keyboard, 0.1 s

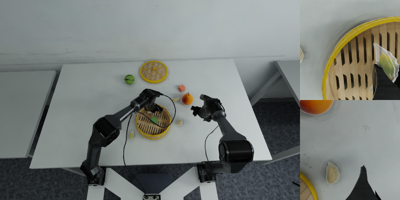R 281 893 422, 0 98 19, 88 8 -46, 54. L -4 904 473, 8 98 17, 93 -1 -37, 17. Camera 996, -1 86 52, 100 2 0

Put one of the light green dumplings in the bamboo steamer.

L> d7 f7 w2 q1 x6
